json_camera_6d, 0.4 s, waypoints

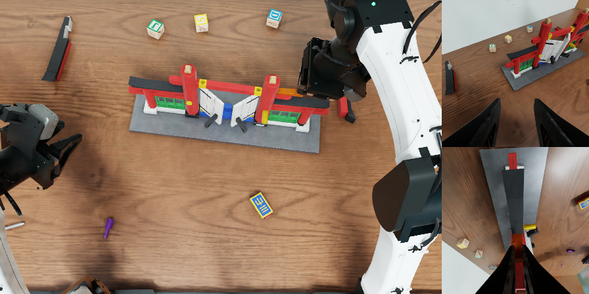R 156 -112 786, -29 28 91, -11 94 -33, 11. L -264 -23 710, 51 -49 71, 80 56 -19, 41. Camera 885, 1 -33 -94
{"right": {"position": [0.156, -0.112, 0.786], "rotation": [0.950, 0.197, 0.244, -0.111, 0.939, -0.325], "gripper": 0.011}, "left": {"position": [-0.264, -0.023, 0.710], "rotation": [0.308, -0.668, -0.677, 0.805, 0.563, -0.189], "gripper": 0.041}}

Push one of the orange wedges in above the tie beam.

{"right": {"position": [0.158, -0.114, 0.784], "rotation": [0.951, 0.200, 0.237, -0.117, 0.939, -0.325], "gripper": 0.000}, "left": {"position": [-0.264, -0.023, 0.710], "rotation": [0.308, -0.668, -0.677, 0.805, 0.563, -0.189], "gripper": 0.041}}
